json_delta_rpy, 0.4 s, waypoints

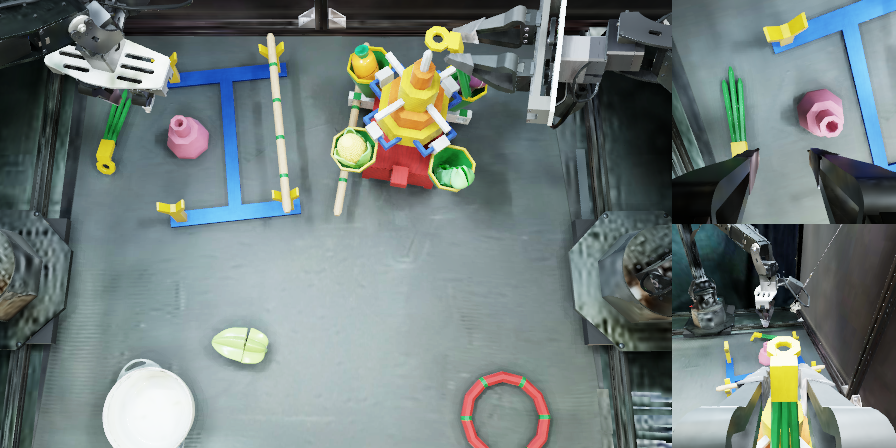R 212 -157 307, 18 95 -27, 98 -18 2, 20. L 233 262 127, 5 -1 -100, -21 -98 0, 37. Camera -151 -21 908, 26 0 -97, 0 -100 0

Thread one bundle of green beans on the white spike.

{"right": {"position": {"x": 1.8, "y": 5.7, "z": -6.9}, "rotation": {"roll": 1.3, "pitch": 1.7, "yaw": -0.6}, "grip": 0.00}, "left": {"position": {"x": -9.0, "y": 42.1, "z": -37.2}, "rotation": {"roll": 3.0, "pitch": 10.6, "yaw": 3.6}, "grip": 0.59}}
